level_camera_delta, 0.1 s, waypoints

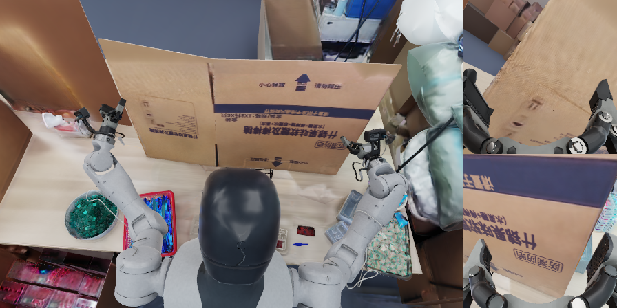R 513 917 659, -23 8 97, 97 1 23, 121. L -431 854 753, 17 -29 94, 67 -67 -32, 121. Camera 1348, 2 85 52, 100 -2 0

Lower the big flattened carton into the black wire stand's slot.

R534464518507499501500 L482460524510496484500
